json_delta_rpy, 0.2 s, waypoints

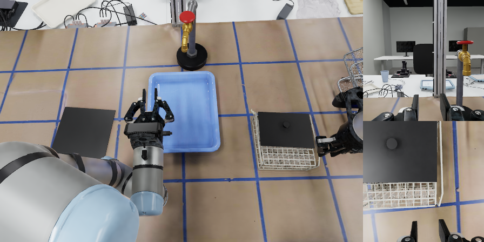R 349 -394 185, 0 0 -100, -6 -100 0, 30. L 523 84 231, 100 1 0, 1 -100 0, 30. Camera 176 -17 806, 41 2 -91, -2 -100 -3

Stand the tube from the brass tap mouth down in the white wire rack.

{"right": {"position": {"x": 0.2, "y": -0.2, "z": 8.4}, "rotation": {"roll": -0.2, "pitch": -0.2, "yaw": 0.1}}, "left": {"position": {"x": 0.0, "y": -0.1, "z": 0.8}, "rotation": {"roll": 0.1, "pitch": -0.2, "yaw": 0.1}, "grip": 0.34}}
